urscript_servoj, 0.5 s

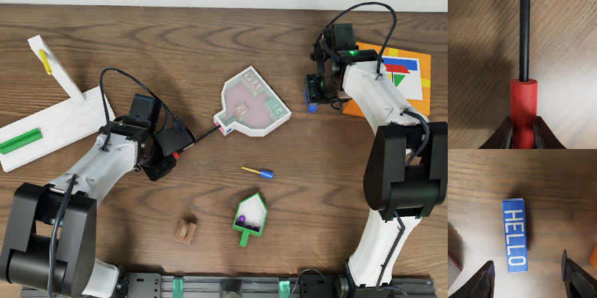R joints 5 120 90 -46 2 -2, 458 -218 65, 24 -1 -97, 11 -99 4, 47. L joints -12 95 50 -35 10 41, 290 159 37, 14 -19 -97, -80 -59 0, 16. Camera 27 30 892, 33 -1 -95, 1 -100 2
servoj([0.0798, 2.0973, 1.5789, -0.7990, 0.0271, -0.0314]) # right
rq_move(131) # right
servoj([-0.2159, 1.6536, 0.8750, -0.6136, 0.1687, 0.7074]) # left
rq_move(212) # left

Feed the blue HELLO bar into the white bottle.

servoj([0.0776, 2.0994, 1.5808, -0.8021, -0.0161, -0.0586]) # right
rq_move(132) # right
servoj([-0.2144, 1.6667, 0.8767, -0.6137, 0.1571, 0.7031]) # left
rq_move(255) # left
